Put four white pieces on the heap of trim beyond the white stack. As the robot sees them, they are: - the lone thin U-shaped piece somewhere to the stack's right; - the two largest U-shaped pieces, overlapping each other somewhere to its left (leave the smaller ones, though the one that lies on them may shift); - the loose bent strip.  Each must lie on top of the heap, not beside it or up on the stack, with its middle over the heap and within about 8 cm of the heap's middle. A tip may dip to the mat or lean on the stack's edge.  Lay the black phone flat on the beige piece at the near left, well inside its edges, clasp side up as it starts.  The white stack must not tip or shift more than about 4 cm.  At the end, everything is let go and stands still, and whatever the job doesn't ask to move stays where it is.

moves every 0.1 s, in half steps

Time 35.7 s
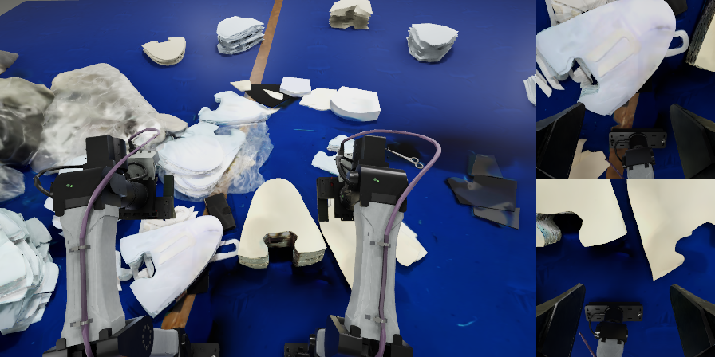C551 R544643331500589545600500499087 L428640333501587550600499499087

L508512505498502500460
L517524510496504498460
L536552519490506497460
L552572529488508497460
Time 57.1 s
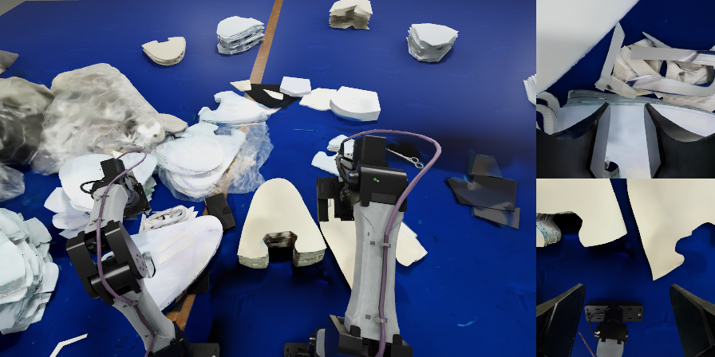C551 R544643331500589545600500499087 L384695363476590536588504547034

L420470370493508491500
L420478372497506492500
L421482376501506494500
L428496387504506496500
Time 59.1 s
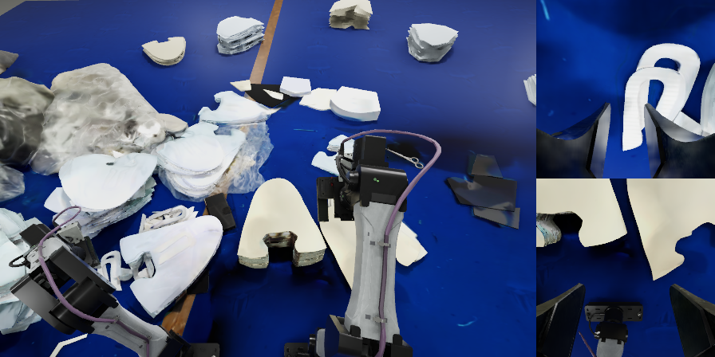C551 R544643331500589545600500499087 L353710324477592532586503552034

L502496502
L502496502
hold
hold
hold
L498496498
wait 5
L501500494
L501504486498498498500
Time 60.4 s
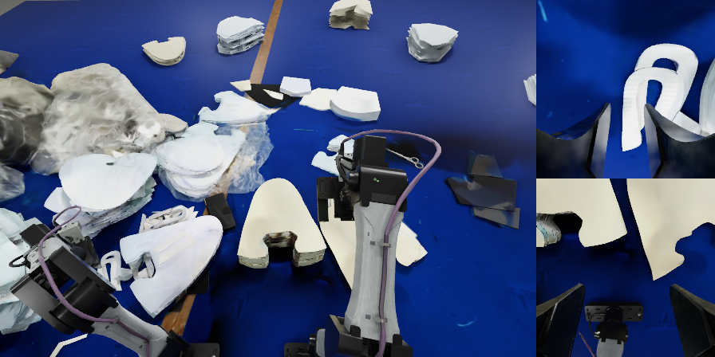C551 R544643331500589545600500499087 L354710324478592533586502551034

L501510484496498496500
L499512484
L503520486495500493500
L507528487495500491500
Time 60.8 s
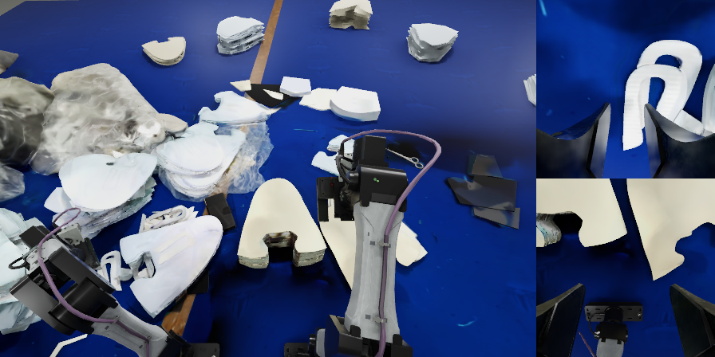C551 R544643331500589545600500499087 L354710323478592532586502552034

L507532489493500491500
L509538489493500489500
L509540487493500489500
L509538487493500489500
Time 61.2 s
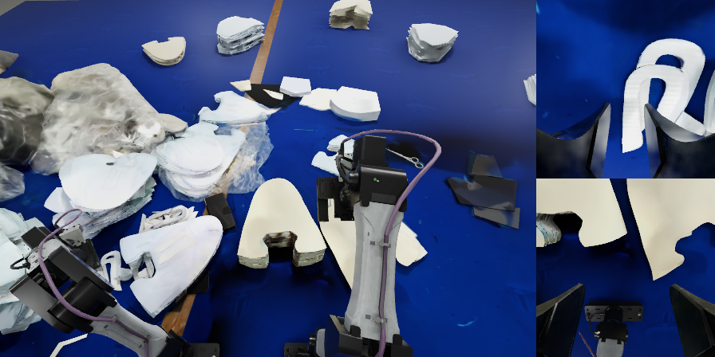C551 R544643331500589545600500499087 L354712323480593531586501551034

L509534489493500489500
L509534489493500489500
L509534489493500491500
L509530489495500491500
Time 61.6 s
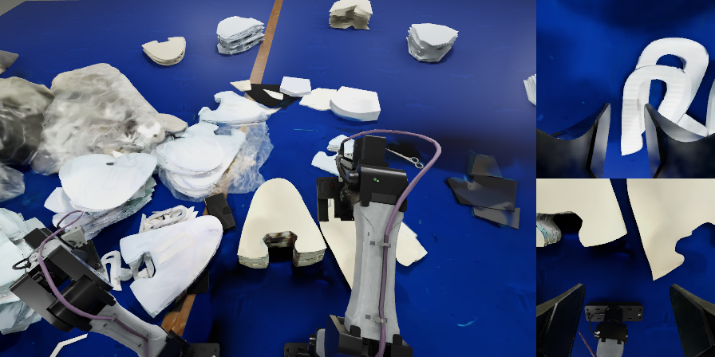C551 R544643331500589545600500499087 L355714322481594530586501551034

L507526489495500491500
L507526489495500491500
L507524489495500491500
L507524491495500493500
L507522491495500493500
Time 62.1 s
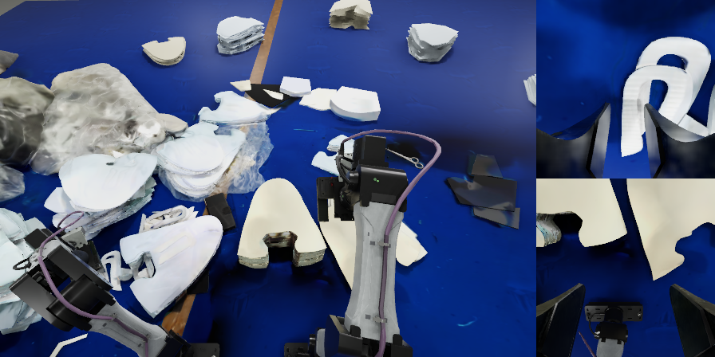C551 R544643331500589545600500499087 L355715322482594530586500551034

L507518491497500494500
L505512492
L505506494
L505506494
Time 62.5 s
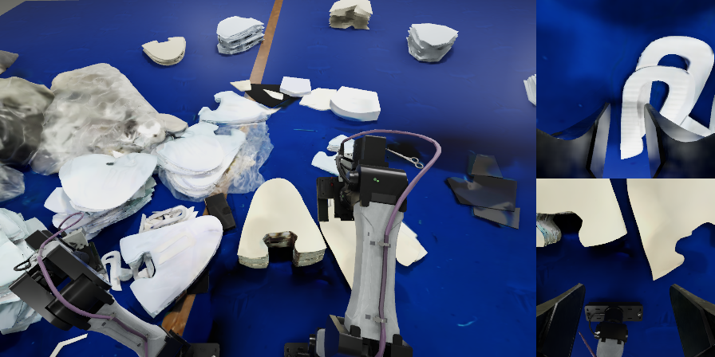C551 R544643331500589545600500499087 L355717322484594529586499551034

L505506494
L502506496
L502506496
L502504498
L500504498
L500504498
L500504498
L500504498498500500465
L500504498498500500465
L497504494496498502482
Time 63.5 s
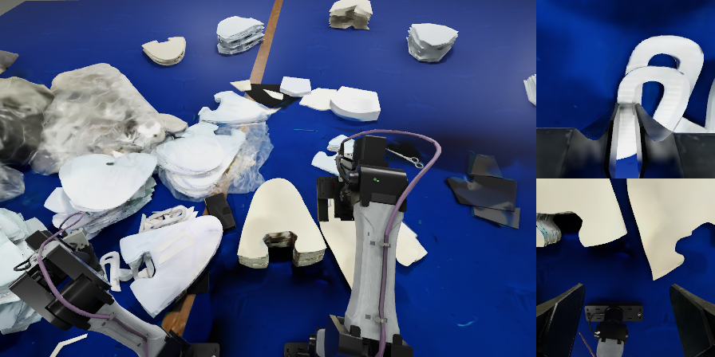C551 R544643331500589545600500499087 L356717322486594531586497551015

L497504494496498502485
L497504494496498502485
L497504494496498502485
L497504494
L497504494
L497504494
L495504493
L497504494
L497504494
L495504493
L495504493
L485496489
L476488482
L472468481
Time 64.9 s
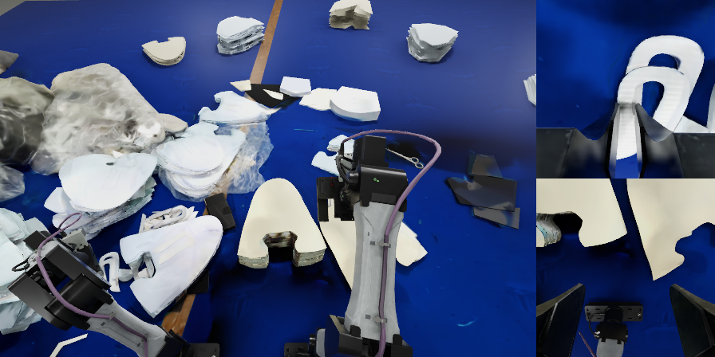C551 R544643331500589545600500499087 L355717321486594530586496551015

L473450483
L484416497500506504490
L491382513501514506490
L503362532505530507490
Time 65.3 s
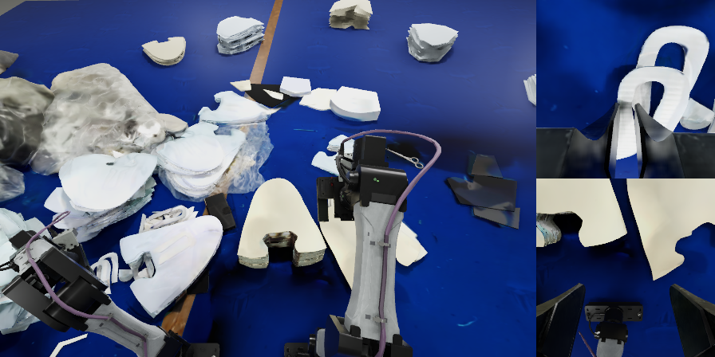C551 R544643331500589545600500499087 L352710319488595527587497549015

L522352544508544505490
L552368565506562501490
L582386586506578499490
L614412609504594496490
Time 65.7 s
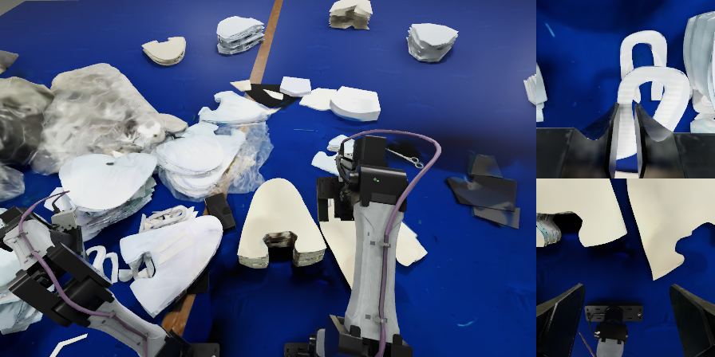C551 R544643331500589545600500499087 L356694328494595530597499522015

L632434619502604496490
L637452625502606498490
L637464627502606498490
L631474629506602501490
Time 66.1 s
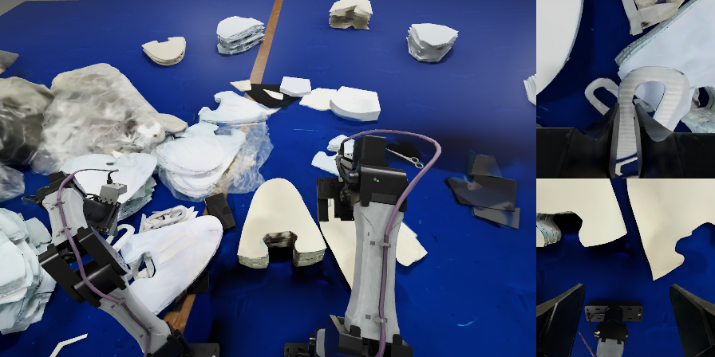C551 R544643331500589545600500499087 L375690349510596526595499468015

L622480632508600503490
L614492631513600507490
L608502635517600510490
L598522616516586503490
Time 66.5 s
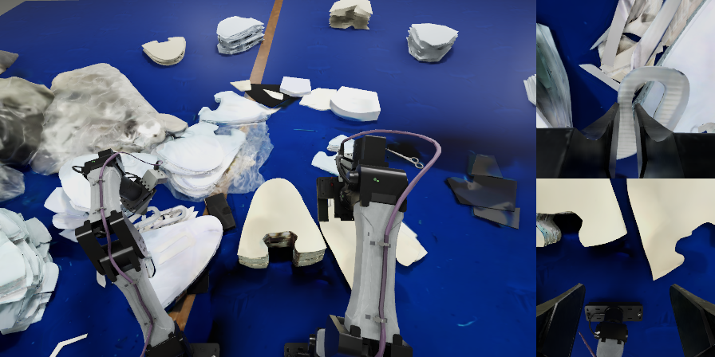C551 R544643331500589545600500499087 L392694370518596521567504426015

L587536604512572497490
L570544573505550488490
L560546550499534484490
L548534525498518484490
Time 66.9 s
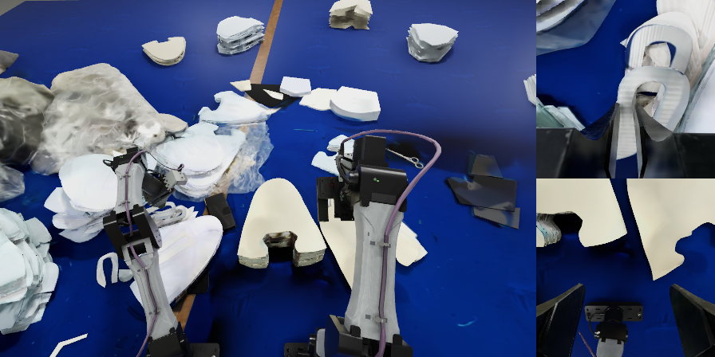C551 R544643331500589545600500499087 L399707382525596515546502411015

L541522512497510486490
L537506509501506490490
L533498513505506492490
L531496513507504493490
